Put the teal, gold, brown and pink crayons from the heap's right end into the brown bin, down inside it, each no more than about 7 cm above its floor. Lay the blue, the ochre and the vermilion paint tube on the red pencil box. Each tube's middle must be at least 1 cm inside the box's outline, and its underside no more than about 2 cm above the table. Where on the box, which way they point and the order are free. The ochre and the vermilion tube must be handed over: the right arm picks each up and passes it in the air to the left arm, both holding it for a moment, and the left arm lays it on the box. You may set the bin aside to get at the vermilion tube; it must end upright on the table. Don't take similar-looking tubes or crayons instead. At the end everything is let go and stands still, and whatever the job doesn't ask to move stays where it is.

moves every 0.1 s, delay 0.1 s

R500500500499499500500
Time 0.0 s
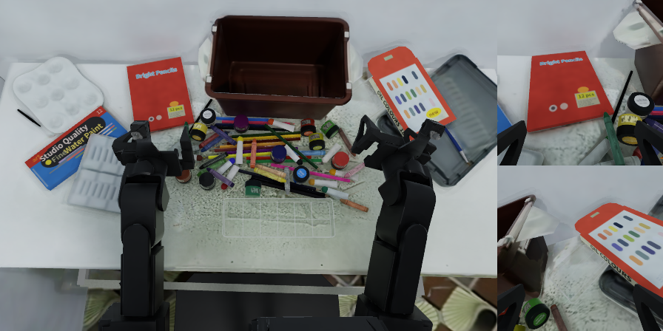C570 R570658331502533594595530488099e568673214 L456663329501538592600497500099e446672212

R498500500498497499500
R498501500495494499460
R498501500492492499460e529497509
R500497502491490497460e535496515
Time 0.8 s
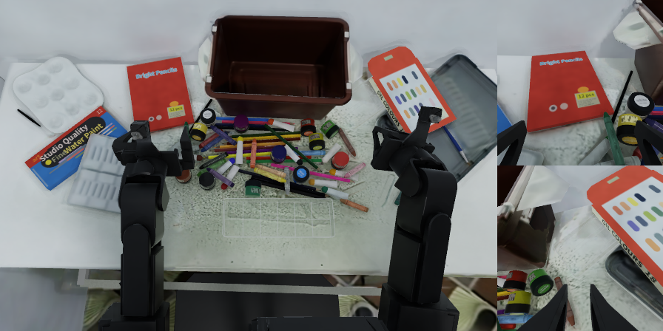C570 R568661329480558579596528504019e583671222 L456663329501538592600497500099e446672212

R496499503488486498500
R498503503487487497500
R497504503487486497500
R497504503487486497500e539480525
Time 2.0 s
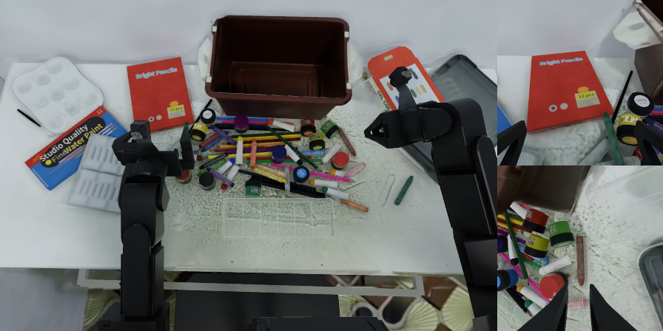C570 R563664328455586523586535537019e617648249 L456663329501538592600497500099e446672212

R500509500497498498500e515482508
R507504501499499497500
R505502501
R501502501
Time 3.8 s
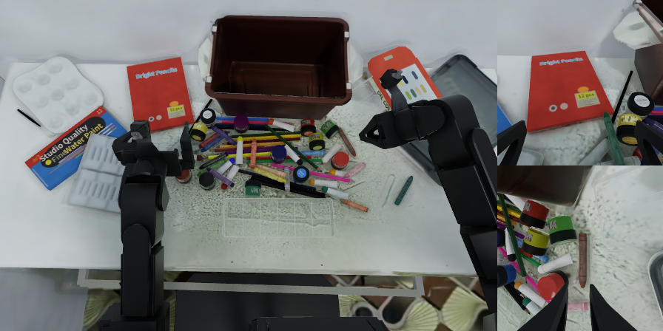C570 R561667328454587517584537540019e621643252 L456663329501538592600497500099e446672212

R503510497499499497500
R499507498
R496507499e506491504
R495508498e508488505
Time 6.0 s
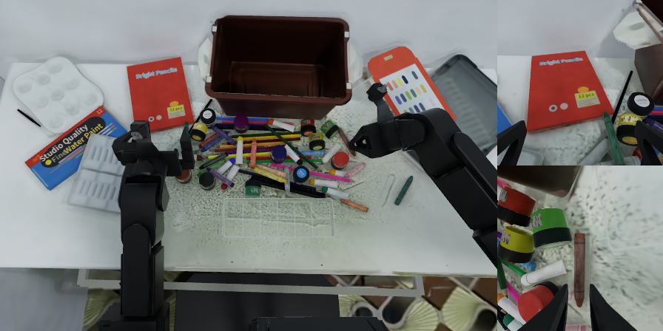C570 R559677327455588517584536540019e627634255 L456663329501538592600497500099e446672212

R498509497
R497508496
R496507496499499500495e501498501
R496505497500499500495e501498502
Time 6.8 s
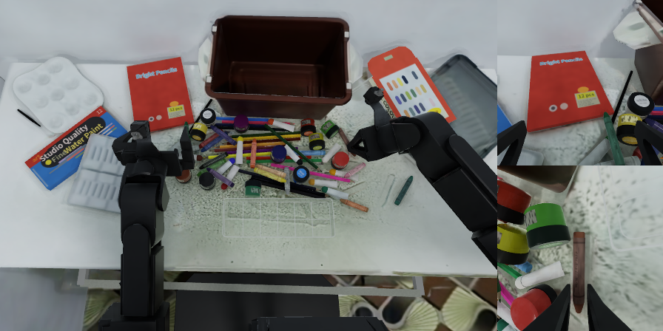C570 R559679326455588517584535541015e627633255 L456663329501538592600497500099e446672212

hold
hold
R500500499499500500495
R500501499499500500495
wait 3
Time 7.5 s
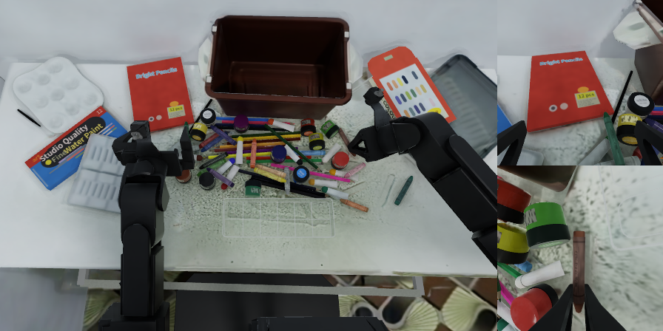C570 R558680326455588517584535541010e627633255 L456663329501538592600497500099e446672212

hold
R500500501500500500495
R500500501500500500495
R500500500500500500495
R499500500500500501495
R499500500500500501495
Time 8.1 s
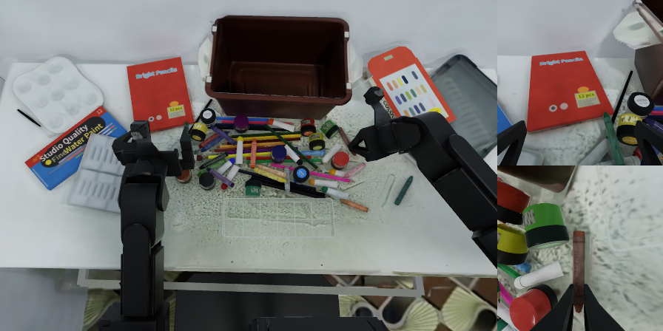C570 R559680326455588517584535540009e627633255 L456663329501538592600497500099e446672212

R500501500500500500505
R500500500
hold
hold
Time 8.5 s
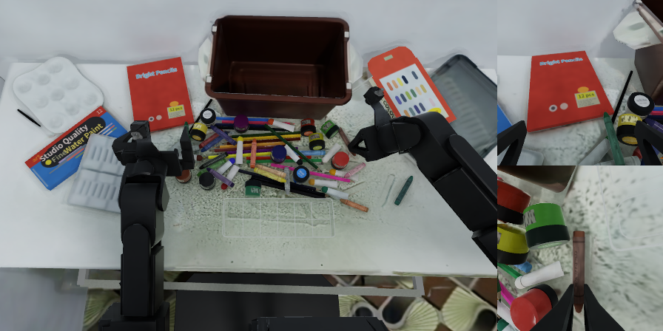C570 R559680326455588517584536540009e628633255 L456663329501538592600497500099e446672212

R502495500
R503490501
R506476501501499500500
R509464501503498499500
R510446501506495499500
R508438497507493499500
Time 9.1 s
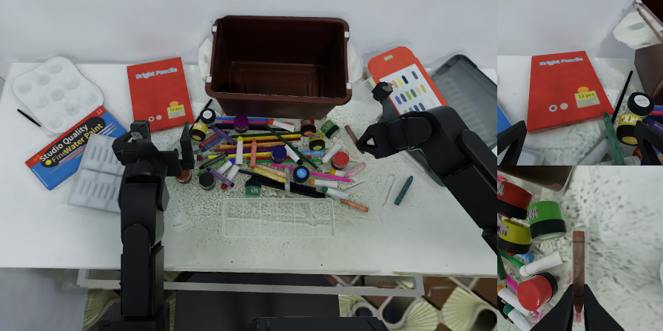C570 R562673326456589515584535541009e630629255 L456663329501538592600497500099e446672212

R506437497509492498500e520464502
R503440494508490498500e519462502
R499453498508489496500
R490466502507490498500
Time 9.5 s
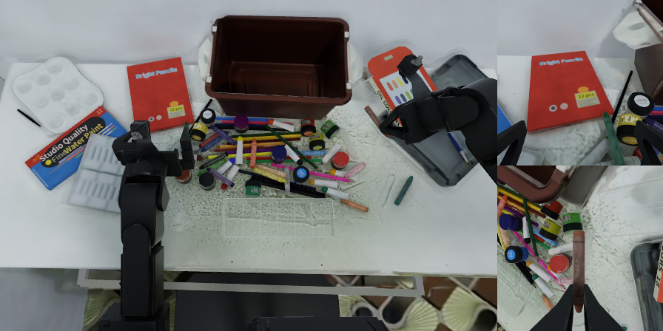C570 R567650326457589519581528552009e636617257 L456663329501538592600497500099e446672212

R481482510506490498500
R473489518506489498500e489485529
R467497524505489498500e483486536
R474500527504491496500
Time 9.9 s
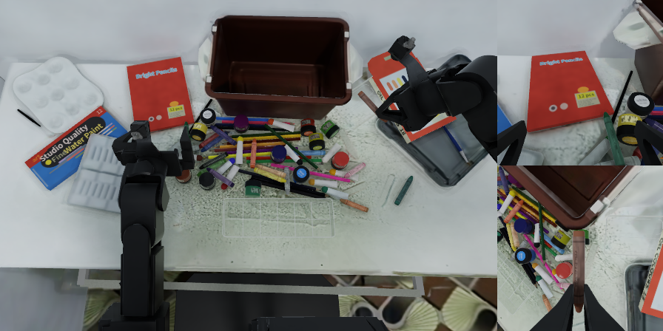C570 R560643330458589520573519565009e635612263 L456663329501538592600497500099e446672212

R473503529505492497500
R470503528505491498500
R472502529505491498500e476489532
R474501530505492497500e476484531
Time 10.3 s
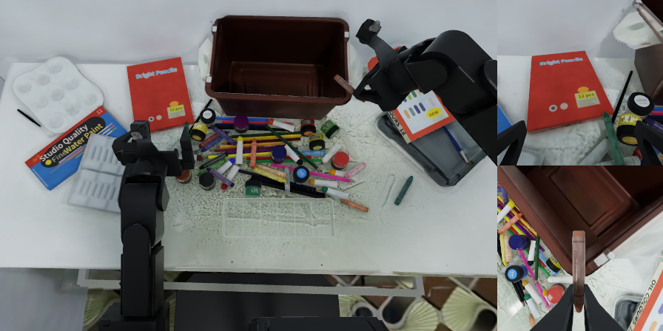C570 R551643340459589522565512575009e627610275 L456663329501538592600497500099e446672212

R476500530505492496500
R472502529505491497500
R471503528504491497500
R472501530505492497500
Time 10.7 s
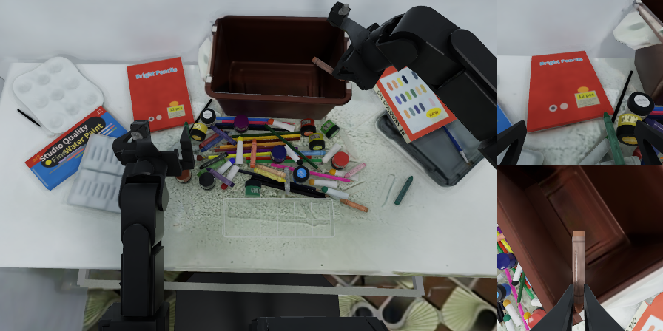C570 R540644352460589523553502585009e616605286 L456663329501538592600497500099e446672212

R474500531505493497500
R474501529505492496500
R474503529505492496500
R474504528504493497500
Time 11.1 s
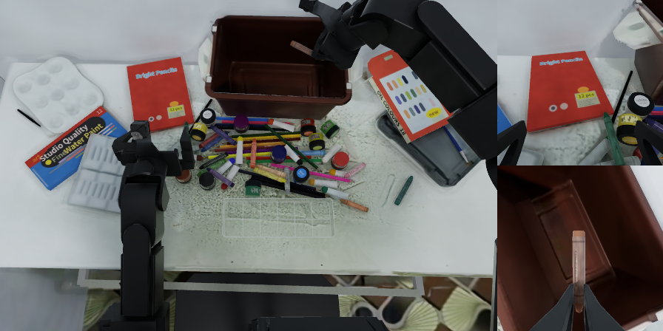C570 R532644362461588525543493590009e606603294 L456663329501538592600497500099e446672212

R479511524503495497500
R482517520502497498500
R487527513
R490532509500499498500
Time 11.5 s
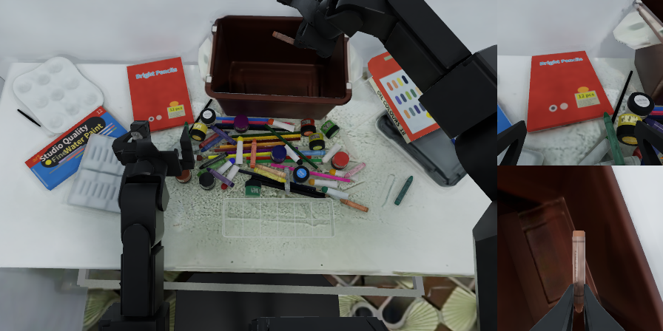C570 R525648371460588527537488592009e595600300 L456663329501538592600497500099e446672212

R492537504
R492537503
R493529498
R493527496
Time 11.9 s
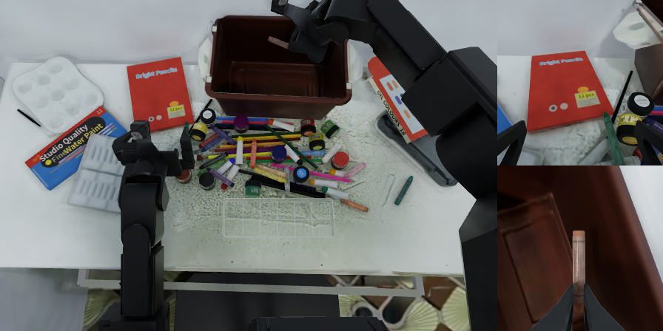C570 R524658375461588529536486592009e589602302 L456663329501538592600497500099e446672212

R493524498
R493527496
R492522494
R493518495
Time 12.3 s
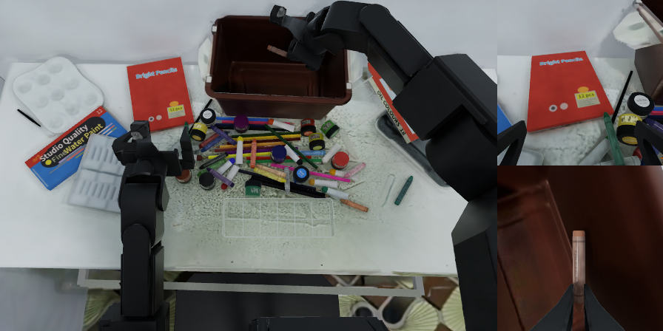C570 R524665376461588528537486592009e586604302 L456663329501538592600497500099e446672212

R493514497
R493515496
R492516495
R492515495
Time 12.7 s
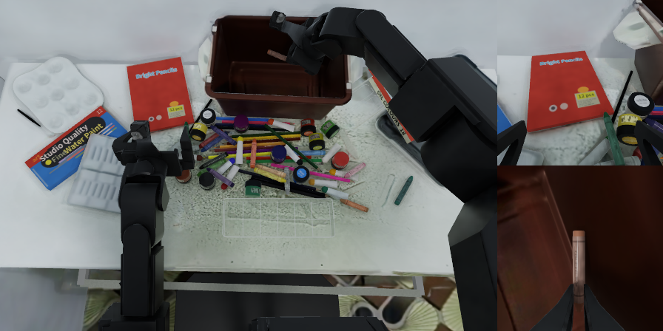C570 R524669376462588529537486592009e585605302 L456663329501538592600497500099e446672212

R492512495
R493512495
R493513495
R493513494
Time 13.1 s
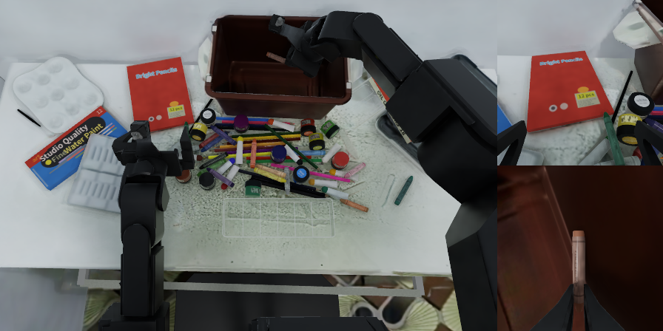C570 R524671376461588529537486592009e583606302 L456663329501538592600497500099e446672212

R494511494499499499519
R494508495499499500519
R493506496500499500513
R494506496
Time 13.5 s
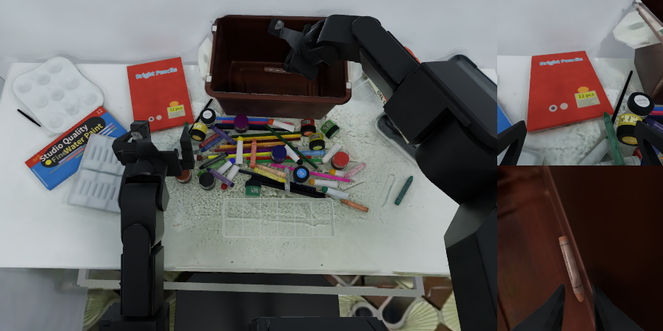C570 R524673376461588528537487592026e583607302 L456663329501538592600497500099e446672212

R493506495
R493504496
R494501498
R495499499
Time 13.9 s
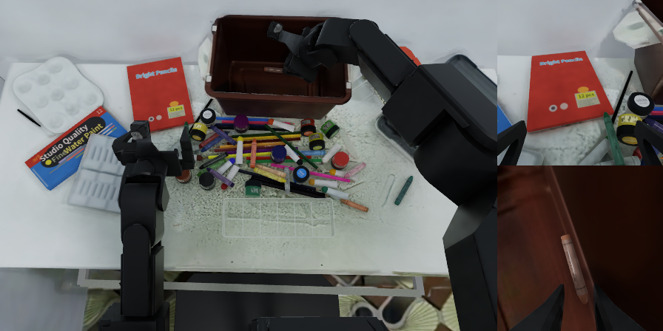C570 R523674375462588528537487592027e583608302 L456663329501538592600497500099e446672212

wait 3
R501495500
R501490500
R499475500
R498461501
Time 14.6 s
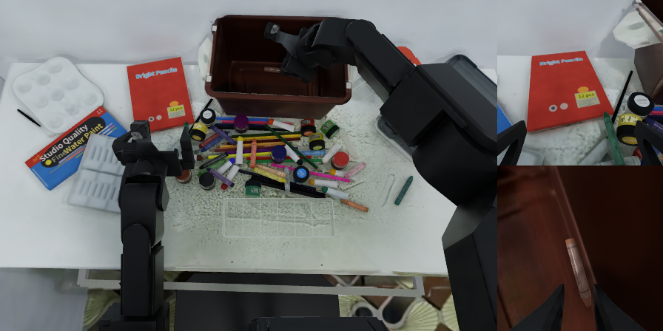C570 R522674374463589527536487593027e583607302 L456663329501538592600497500099e446672212

R501447500
R504433502502501502500
R501434496504500502495
R497443490506499502495
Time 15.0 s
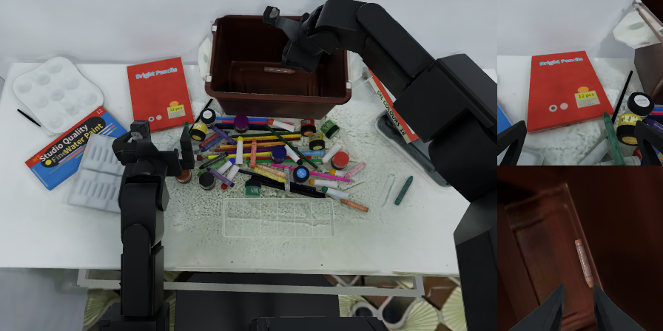C570 R521658371464590525536488592026e588604301 L456663329501538592600497500099e446672212

R494461477506497501500e525505490
R494471473507498500500e523510488
R492483468508498500500
R494494463508497498500
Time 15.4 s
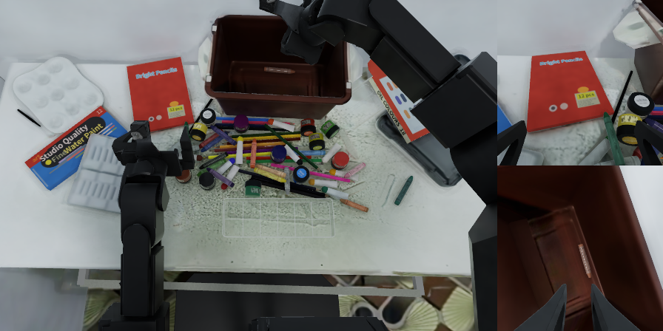C570 R519644364465588533536480591022e596604299 L456663329501538592600497500099e446672212

R494496461508497498500
R494494462509497498500
R493493462509497498500
R494496461508497497500
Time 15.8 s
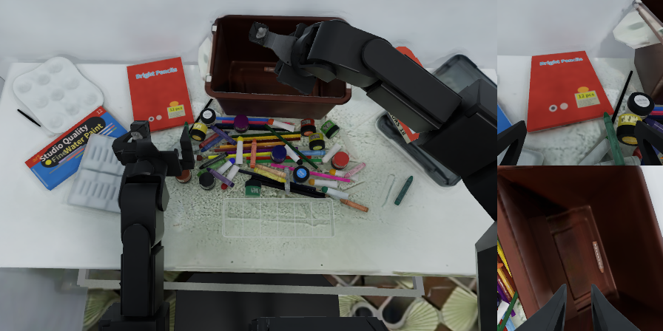C570 R516643351468584543535468588022e601610295 L456663329501538592600497500099e446672212

R494499462507496497500
R495501464507497497500
R498508471507498497500
R498515475506497497500e505502496
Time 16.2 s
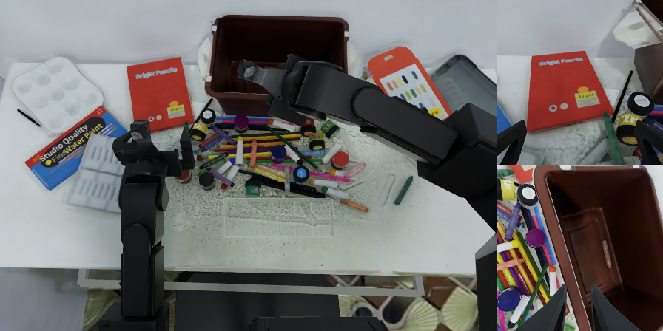C570 R512643337471580553530455584022e602614292 L456663329501538592600497500099e446672212

R502525485504499497500e505503496
R505529492505499496500
R506519497
R507522496500500498500
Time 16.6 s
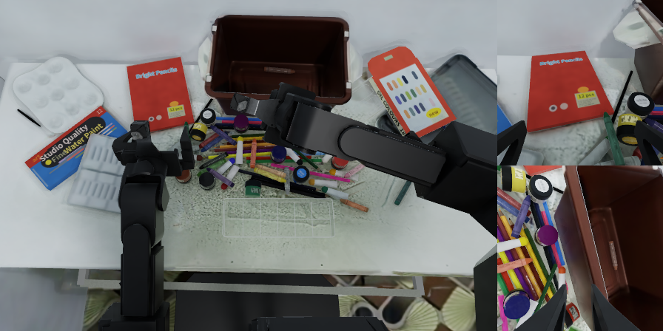C570 R511651333473577558528449581022e602617291 L456663329501538592600497500099e446672212

R507518503
R509522503501502498500
R510519502500502497500
R510515504500502498500
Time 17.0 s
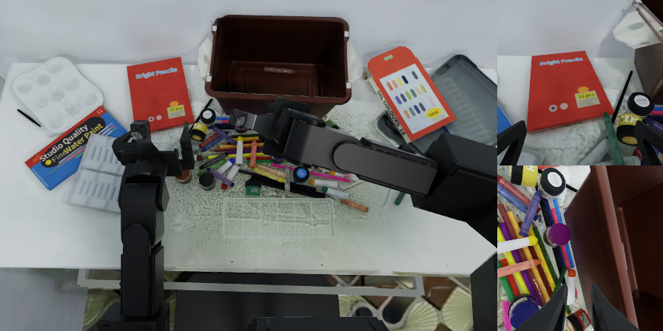C570 R511657332472576559526447581022e602621289 L456663329501538592600497500099e446672212

R509512507
R510514505500502498500
R510514505500502497500
R509512505
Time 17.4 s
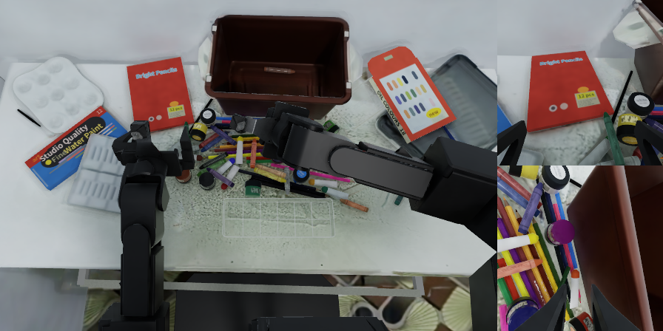C570 R511661332472575560525445580022e602622289 L456663329501538592600497500099e446672212

R508508505
R508508506
R508509506
R508509506
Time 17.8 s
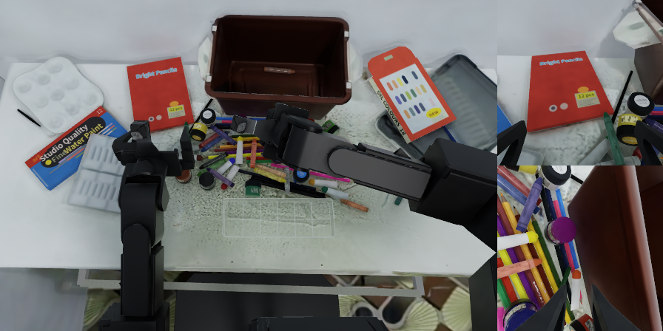C570 R511662333472575560525445580022e602622288 L456663329501538592600497500099e446672212

R508507504
R507504503
R506503503
R507503503
R506503503
R506503503
R506502502
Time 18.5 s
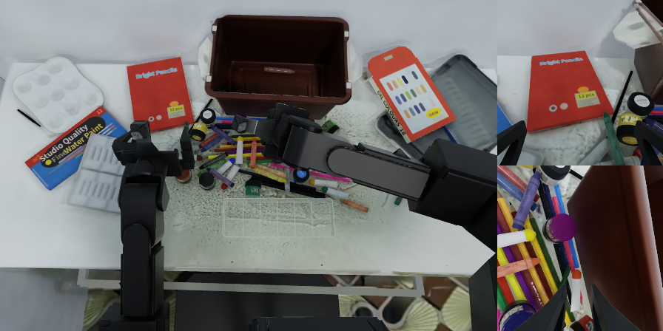C570 R512664333473575560525445580022e602623288 L456663329501538592600497500099e446672212

R504501501
R502501501
hold
hold
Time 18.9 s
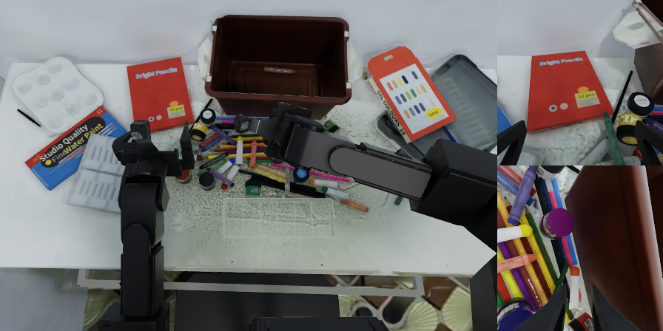C570 R513665334474576560526445580022e602623288 L456663329501538592600497500099e446672212

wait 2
R500502499
R501504497500499500500
R501508498
R503510501
R504512505
R504512507
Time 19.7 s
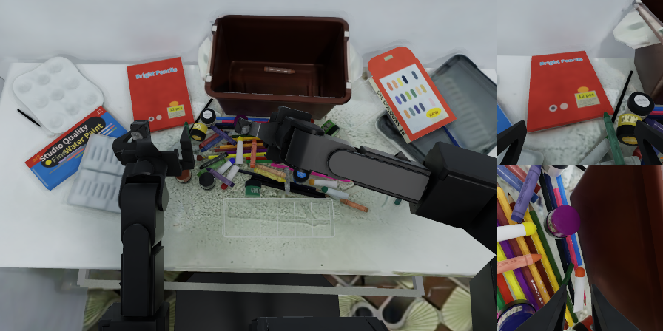C570 R513667334473575560525445580022e603624287 L456663329501538592600497500099e446672212

R504508506
R503507504
R501505504
R502507504
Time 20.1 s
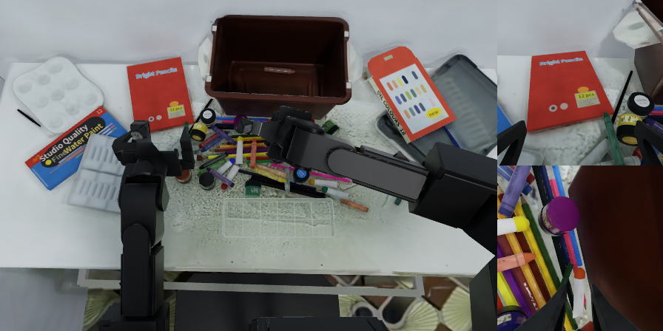C570 R514671336474575560525445580022e603624287 L456663329501538592600497500099e446672212

R501506504
R500506503
R499505503
R499503502
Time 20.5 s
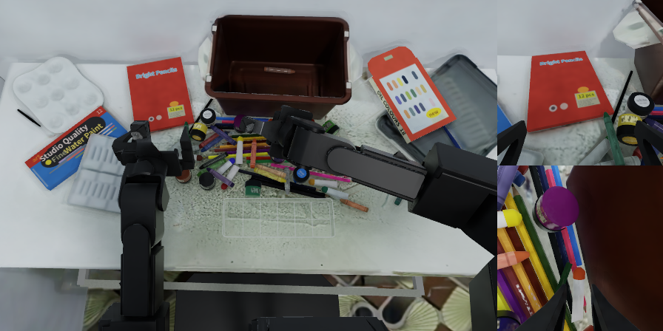C570 R515673337474576560526445580022e602625287 L456663329501538592600497500099e446672212

R497501501
R496499500
R496499499
R496499499
R496499499
R497499499
R498499500
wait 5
R498501501501499501500
R498502501501498501500
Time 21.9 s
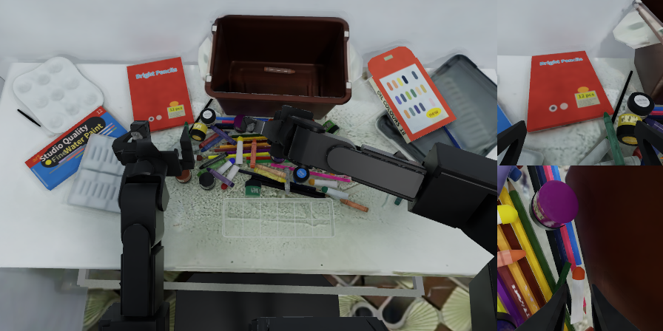C570 R516674338474575560525445580022e602625287 L456663329501538592600497500099e446672212

R501506502
R503508504
R503508505
R502509504
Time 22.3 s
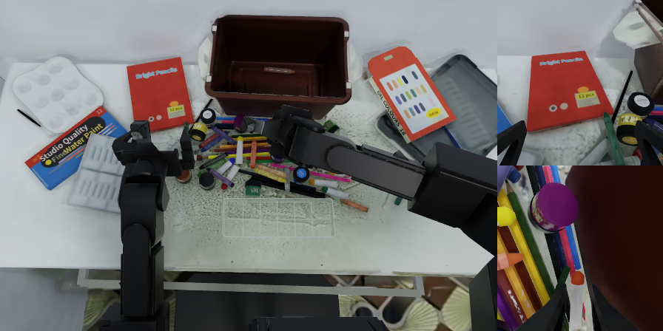C570 R515675339472575561524444579022e602625287 L456663329501538592600497500099e446672212

R501508503
R501507503
R500505502
R500504502
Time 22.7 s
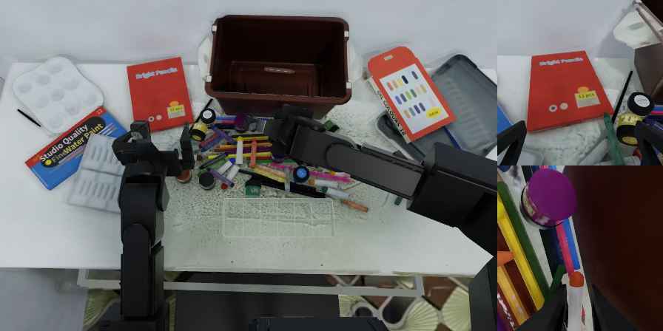C570 R516677340473575561525444579022e602625287 L456663329501538592600497500099e446672212

R500504501499500500495
R501504501499500499495
R501503501499501499495
R501502501
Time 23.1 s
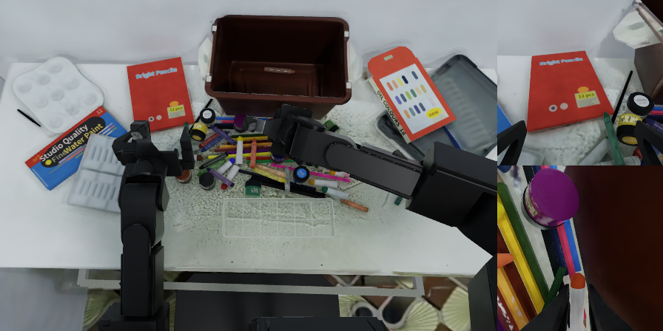C570 R516677341472575560524444580017e602625287 L456663329501538592600497500099e446672212

R500502501
hold
hold
hold
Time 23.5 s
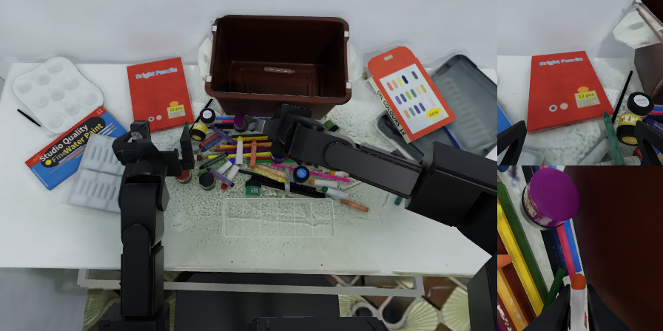C570 R516678341472575560524445580015e602625287 L456663329501538592600497500099e446672212

hold
hold
R500500500500500500495
R500500500500500500495
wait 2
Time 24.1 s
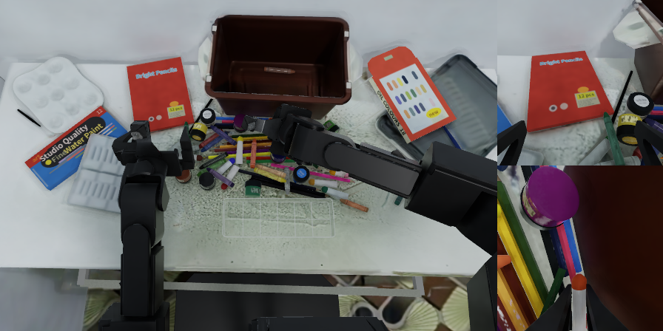C570 R516678341472575560524445580013e601625287 L456663329501538592600497500099e446672212

hold
R500500500500500500495
R500500500500500500505
hold
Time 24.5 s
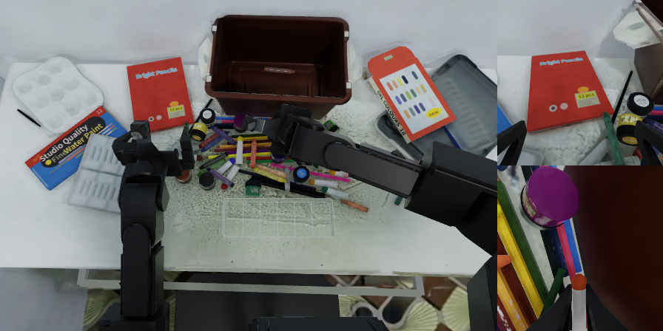C570 R516678341472575560524445580012e601625287 L456663329501538592600497500099e446672212

hold
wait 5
R499495497 L501499499500500499500
R499491494 L503499499499501498500
R496482489499500502500 L506497498498502496460
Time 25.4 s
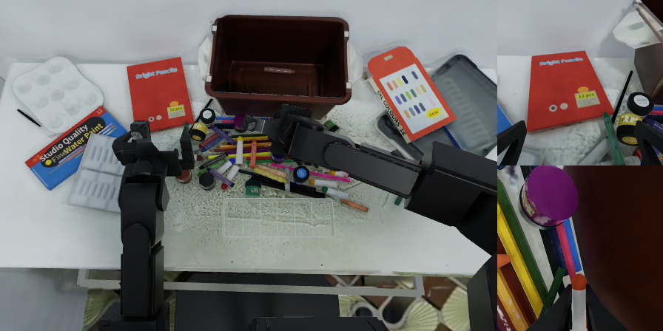C570 R516678341474575561524444580012e601625287 L457663329501538592600497500099e446672212

R493475485498501504500 L509494496498502494460
R489470484497503508500 L511490495497503492460
R489469487496506511500 L514488494497504490462
R490473491495508513500 L514486495498503490477
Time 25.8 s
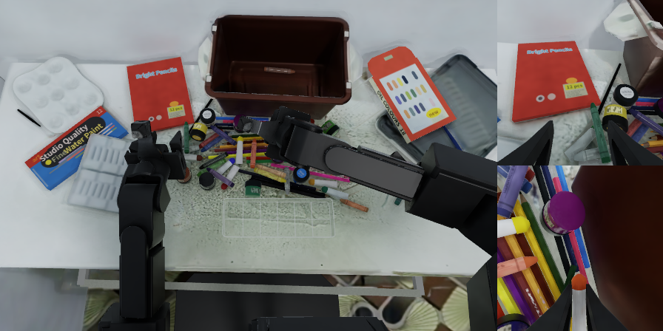C570 R514670336473577557533451581012e602626286 L461663326510545589599486496034e447672212

R489481491493509515500 L514485495497503490492
R489486491492510515500 L515486496497503489500
R486484492492510516500 L513485496498503489500
R484482492492510516500 L514486495497503490500
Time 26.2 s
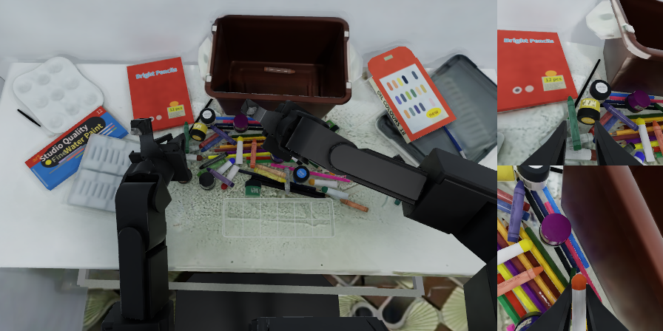C570 R512667334468578554551466579012e601629284 L466661324520549585596473492025e448672213

R486483493492510515500 L514486495497503490500e502500506
R486483492492510516500 L515485496498504489500e500500507
R487483493492510516500e489522488 L515486495498505491500
R487483492492510516500e488522488 L515487494497504491500
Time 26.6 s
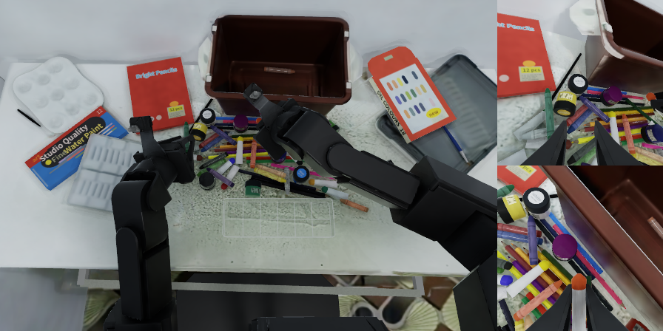C570 R508663332462578550568487572012e598635282 L472658321532551580591459490025e450673215

R486483493492510516500 L515487495497504490500
R487482493493509515500 L517486495497504489500
R488481494493511516500 L515487495497503490500e498500508
R488483492492510516500 L514486495497503489500e493499507
